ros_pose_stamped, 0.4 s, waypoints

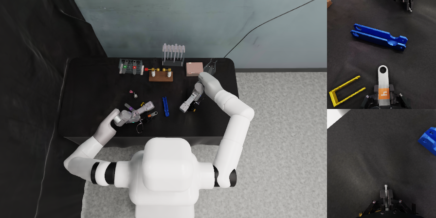R 416 -150 12, -33 27 -90, 63 78 0, 6. L 369 93 22, 32 -55 -77, -86 -51 0, 22. Camera -6 10 1245, 33 -1 -94, 2 -100 1
right_pose: {position: {x: 0.4158, y: -0.1499, z: 0.0125}, orientation: {x: -0.324, y: -0.921, z: -0.073, w: 0.205}}
right_gripper: {position: 0.0055}
left_pose: {position: {x: 0.3691, y: 0.0934, z: 0.0218}, orientation: {x: 0.817, y: -0.467, z: 0.295, w: 0.168}}
left_gripper: {position: 0.0216}

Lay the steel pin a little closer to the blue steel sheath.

right_pose: {position: {x: 0.4157, y: -0.1501, z: 0.0124}, orientation: {x: -0.326, y: -0.919, z: -0.076, w: 0.207}}
right_gripper: {position: 0.0000}
left_pose: {position: {x: 0.3697, y: 0.0904, z: 0.0169}, orientation: {x: 0.815, y: -0.467, z: 0.299, w: 0.171}}
left_gripper: {position: 0.0000}
